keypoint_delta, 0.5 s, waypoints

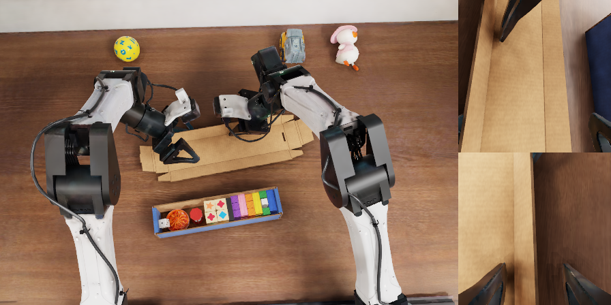R 8 877 419, -60 80 -3, -16 -8 98, 47. L -86 848 355, 75 64 -19, 17 -45 -88, 100. Camera 896, 0 93 37, 100 0 0

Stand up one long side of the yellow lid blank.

R505526490514506516524518450 L500500494502500506502496498
